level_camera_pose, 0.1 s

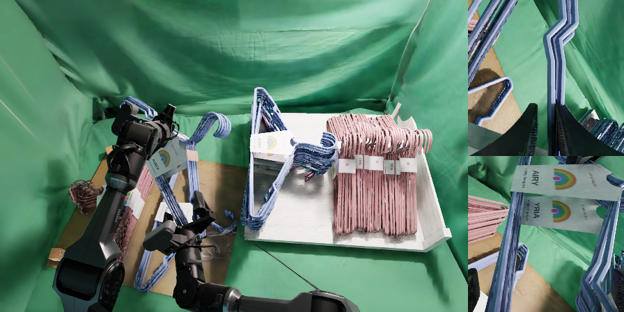R -181 692 303, -22 19 96, 81 -51 29, 99. L -234 619 494, -10 72 69, 53 -55 64, 14. Camera 910, -7 84 54, 100 8 0
R455673326478519596581449529099 L441655374490572569553445564014

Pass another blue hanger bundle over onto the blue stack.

R458667318477518596583452529099 L442656373490572569556447564000
